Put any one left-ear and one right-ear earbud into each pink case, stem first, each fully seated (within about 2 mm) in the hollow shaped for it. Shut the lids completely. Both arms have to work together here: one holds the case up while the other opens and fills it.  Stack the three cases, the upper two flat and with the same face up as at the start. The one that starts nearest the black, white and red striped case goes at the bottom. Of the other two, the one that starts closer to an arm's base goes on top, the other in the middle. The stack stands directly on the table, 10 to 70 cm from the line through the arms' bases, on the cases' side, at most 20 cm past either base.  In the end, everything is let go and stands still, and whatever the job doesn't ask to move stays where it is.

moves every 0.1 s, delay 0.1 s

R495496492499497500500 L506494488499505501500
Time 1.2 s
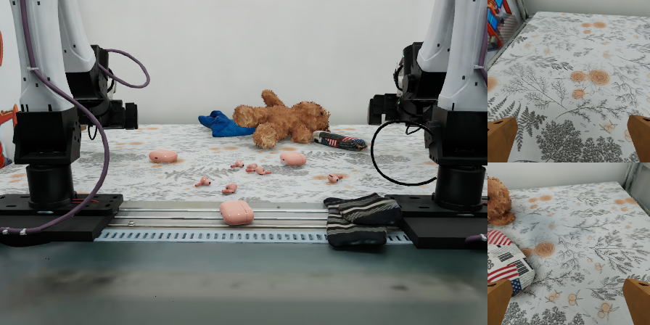C516 R592544498512542590599502486093 L418547501486548587599499516093

R491493485498494499500 L513488475498510501500
R486489478497491499500 L518481464497515502500
R488489483498491498500 L516481474499513502500
R486492482497490498500 L517486473497515502500
R484497479495489498500 L520495467493517503500
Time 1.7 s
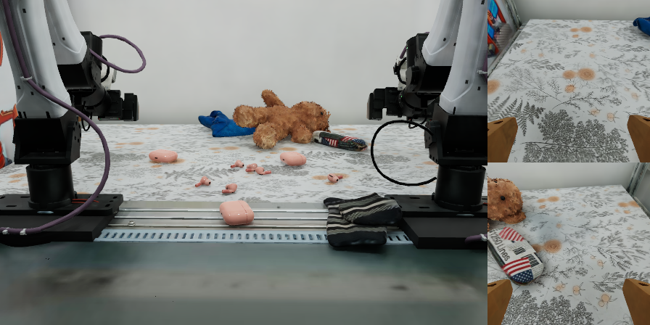C516 R589540493506543590600501492093 L422540493495547588600500506093

R482496474494488498500 L523493459493519503500
R480492474495487498500 L525488458494520503500
R479493473494486498500 L526491457493521503500
R478498471493486498500 L527496455490521503500
R482504477493488498500 L521501465491517502500
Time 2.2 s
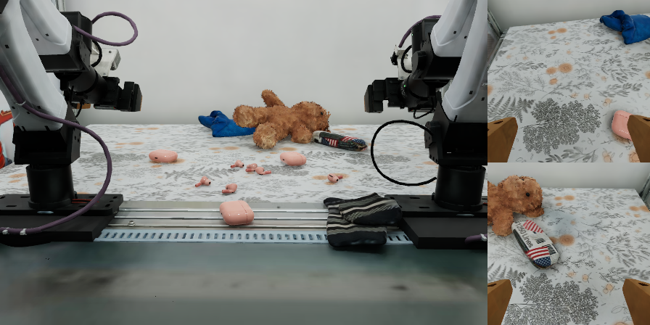C516 R583533484496545589600499506093 L429533477513550586599503484093

R482504477493488498500 L521496466492517502500
R481503475492487498500 L522488466494518502500
R479496472493486498500 L524477462496520502500
R482495479495489498500 L520476472499516502500
R482494480495488498500 L520479469497517502500
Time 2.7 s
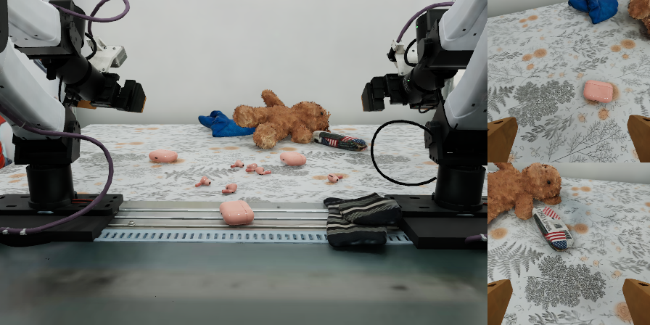C516 R579533477488550586599498516093 L435529467525555580595504468093

R481491480495487498500 L522482465496518502500
R480483478497486498500 L526477459496520501500
R483481486500489499500 L521480469499516501500
R482482484499488499500 L521480467498517501500
R481484481497487499500 L523481463497519501500
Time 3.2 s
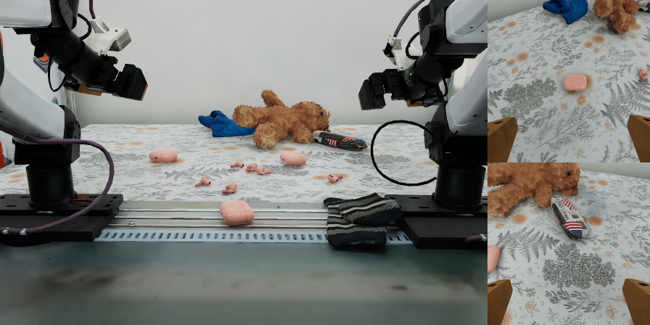C516 R574531469479556580596498527093 L441524456536560571588504453093

R479480477498486499500 L526475457498521501500
R482480483500488499500 L522476465500518500500
R482482481499488499500 L523479463499518500500
R482483479497487499500 L522480460497518500500
R480479476497486499500 L525474455498521500500
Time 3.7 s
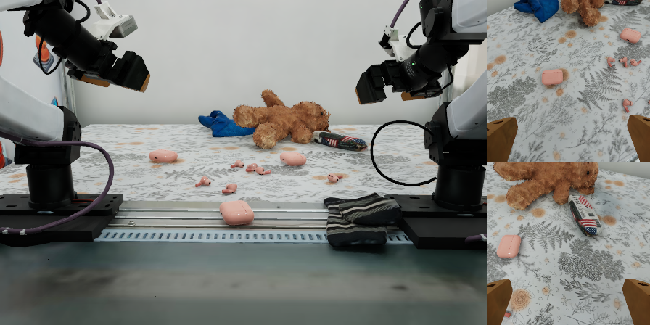C516 R569527463472558577593497536093 L447518446547563562578503438093

R483482481498488499500 L518477464500516500500
R483482479499488499500 L517479463499515500500
R482481477498488499500 L516479461498515500500
R482478476499487499500 L514474461498514500500
R485481481499489499500 L505478473499506499500
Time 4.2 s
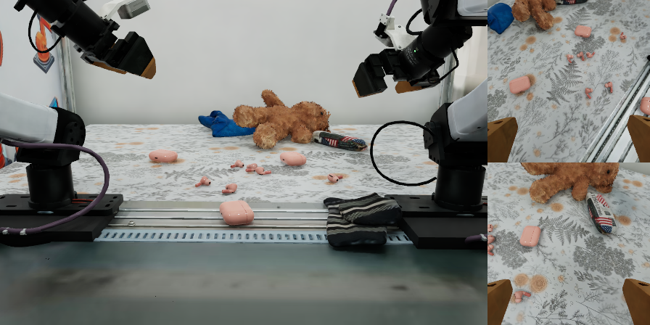C516 R564522457464560571588497547093 L457510432562565544556502417093

R488483483499490500500 L499481482498500499500
R488484484499490500500 L496483488498497500500
R488482486500490500500 L496480489498498499500
R489482487500491500500 L496481493498497499500
R489484488500492500500 L495485499498494500500
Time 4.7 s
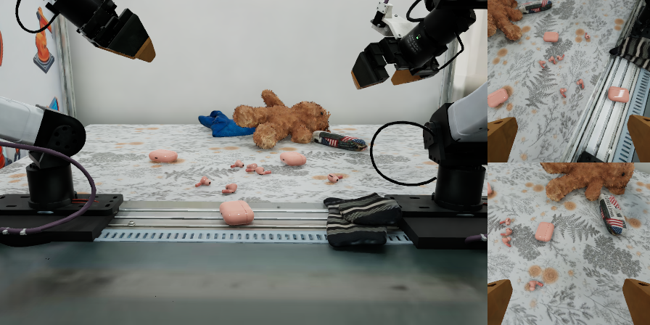C516 R562518452460562567585497553093 L460504424567566535547500412093

R490486490500493500500 L497488498499496500500
R491488491500493500500 L497488499499496500500
R493488492500494500500 L495488501499495499500
R493487492500494501500 L496487502499495499500
R492487493500494501500 L497487499500497499500
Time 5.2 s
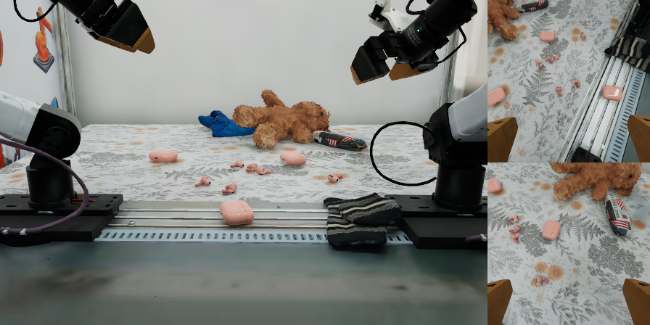C516 R561516450458564565582497556093 L461502422566567532545499411093

R493488494501494501500 L497489499
R494490495501495501500 L496491503500496499500
R494491495501495501500 L493493508500492498500
R495491496501496501500 L494493507501494498500
R495490497501496501500 L496493502
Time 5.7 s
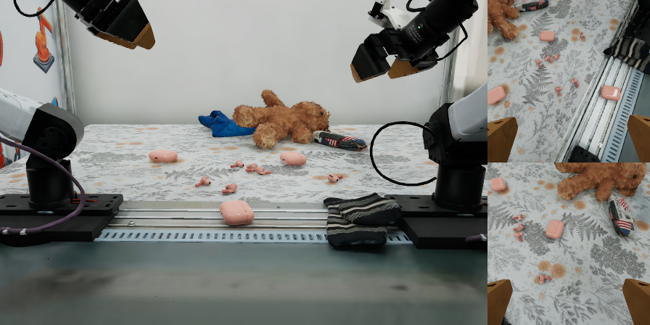C516 R560515449456564563581497559093 L461501421566568532545499411093

R496492498501497501500 L496493502
R497496498 L497493502
R498499498 L498495502
L498498501
hold
